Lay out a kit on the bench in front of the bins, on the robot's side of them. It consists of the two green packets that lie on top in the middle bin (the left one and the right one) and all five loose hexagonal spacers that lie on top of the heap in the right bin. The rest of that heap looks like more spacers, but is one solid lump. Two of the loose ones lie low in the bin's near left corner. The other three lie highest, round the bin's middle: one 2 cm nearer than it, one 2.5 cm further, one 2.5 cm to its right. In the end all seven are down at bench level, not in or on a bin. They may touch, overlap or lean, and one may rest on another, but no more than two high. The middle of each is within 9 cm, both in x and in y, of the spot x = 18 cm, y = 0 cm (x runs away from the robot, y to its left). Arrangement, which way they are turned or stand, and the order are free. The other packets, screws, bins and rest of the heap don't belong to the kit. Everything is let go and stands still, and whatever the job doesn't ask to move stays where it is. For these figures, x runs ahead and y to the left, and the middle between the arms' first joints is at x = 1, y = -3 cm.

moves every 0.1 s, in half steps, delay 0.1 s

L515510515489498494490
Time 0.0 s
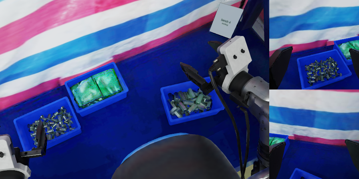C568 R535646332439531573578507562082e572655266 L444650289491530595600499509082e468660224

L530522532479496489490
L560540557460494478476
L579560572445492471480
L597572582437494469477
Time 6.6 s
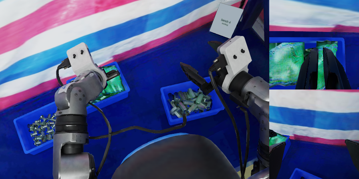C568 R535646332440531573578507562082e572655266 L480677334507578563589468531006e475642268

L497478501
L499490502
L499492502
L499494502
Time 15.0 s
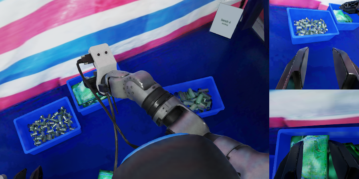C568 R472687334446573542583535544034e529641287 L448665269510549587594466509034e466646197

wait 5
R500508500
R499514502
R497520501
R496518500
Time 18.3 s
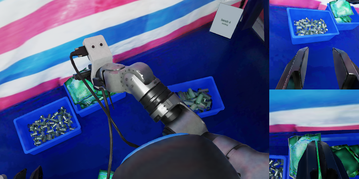C568 R470678334448574543583534544003e528640287 L448665269510549587594466509034e466646197

R496496500
R496496500
R496496500
hold
hold
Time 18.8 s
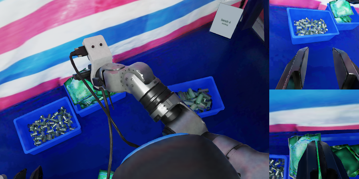C568 R470678334447574542583534544003e528640287 L448665269510549587594466509034e466646197

R499480493
R503462486499498502497
R513466443496480507498
R522486400493462510498
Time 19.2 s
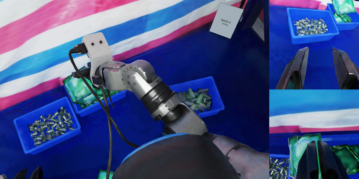C568 R470674332446573542582536544003e529641286 L448665269510549587594466509034e466646197

R527498374491448513498
R524496367492444514498
R524516376485450510498
R521534386481456506498
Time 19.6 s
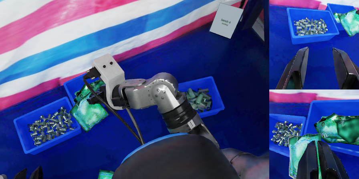C568 R476674313433571521566545561003e536650280 L448665269510549587594466509034e466646197

R516562404471466498498
R516582415468474492498
R510584435469482490498
R510578453476488489498e522502505
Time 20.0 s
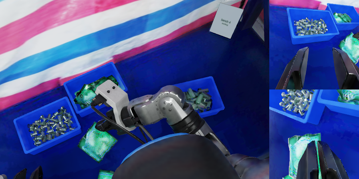C568 R479684297431573496554554565003e542654277 L448665269510549587594466509034e466646197

R505554473485494494498e517500507
R503534481492498498498
R499512490495500502522
R505508496497500501522
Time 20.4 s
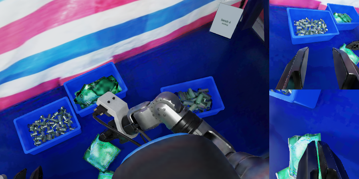C568 R480692293434574489553557563005e545654279 L448665269510549587594466509034e466646197

R514506503496500498525
R517500511496500498512
R512500507496500498506
R507502499
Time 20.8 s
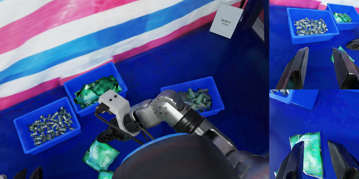C568 R481692295434574489553557563032e545653279 L448665269510549587594466509034e466646197

R506506494
R504506493
R503506495
R503506495
R505506496
R504504497
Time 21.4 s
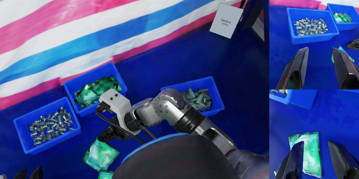C568 R482692295434574488553557563032e546653280 L448665269510549587594466509034e466646197

hold
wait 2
R506470501501496498500
R512442504504492497500
R535420512512472495500
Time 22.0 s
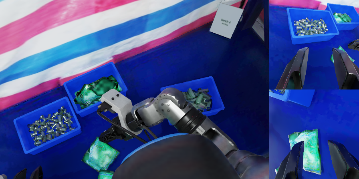C568 R483691295435575487554557562032e546652281 L448665269510549587594466509034e466646197

R556416519519454494500
R576444523524440490500e565420590
R580470516522432489500e580400584
R578494511520430488500
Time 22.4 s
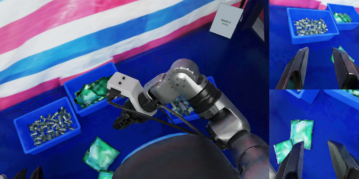C568 R494678301443580481537546581032e552643291 L448665269510549587594466509034e466646197

R576502511520428488500
R580506520525430488500
R583506527527428487500
R586506530527428487500
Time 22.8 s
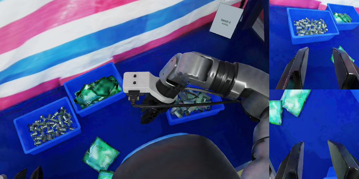C568 R509677304460587470503534594032e563627299 L448665269510549587594466509034e466646197

R586502535529428488500
R587500538529430488496
R586498539531428489500
R584498543531430489500
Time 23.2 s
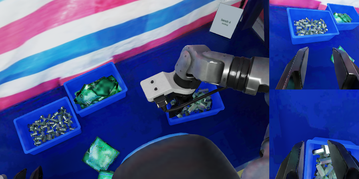C568 R525678308480593470465522591031e569619299 L448665269510549587594466509034e466646197

R584498546531432489500
R571502541524448493500
R558504536519464494500
R532504524511482497500
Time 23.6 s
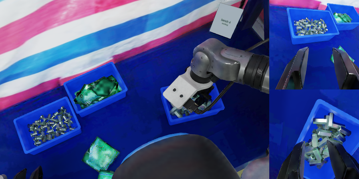C568 R538679313494597478434513574029e574616297 L448665269510549587594466509034e466646197

R517498518507494499500
R508496515
R506496514
R506496514507502499500
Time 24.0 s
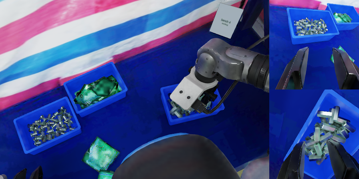C568 R541680314496598479430512570029e575616296 L448665269510549587594466509034e466646197

R504496514507502499500
R503496511
R502496508
R502498505
